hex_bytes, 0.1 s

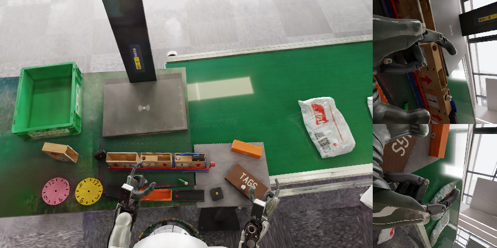R 307 1143 256, -33 6 94, 84 -43 33, 91, tips 23 93 128, 21 199 116, 2 108 56, -15 114 66, -36 110 60. L -167 1117 291, 91 -11 41, 42 12 -90, 92, tips 24 -93 133, 22 -200 119, 2 -109 60, -15 -115 69, -37 -114 64. Camera 1300, -1 90 43, 100 1 0

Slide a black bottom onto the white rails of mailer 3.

8197E482C8338187FC01C800800800800800800800800800800800800800800800800800800800800800000800800800800800800800800800800800800800800800
